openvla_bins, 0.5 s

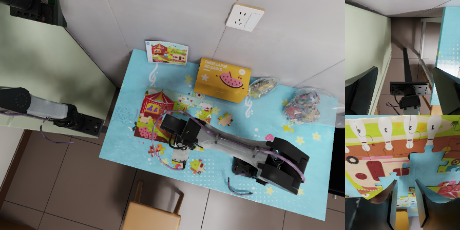R 59 55 806, -5 16 99, -97 -25 0, 27. L -385 -301 594, 14 -29 95, 97 24 -7, 87. Camera 832, 0 -18 -98

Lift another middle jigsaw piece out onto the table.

128 128 128 128 128 128 83 128 128 128 128 128 128 255
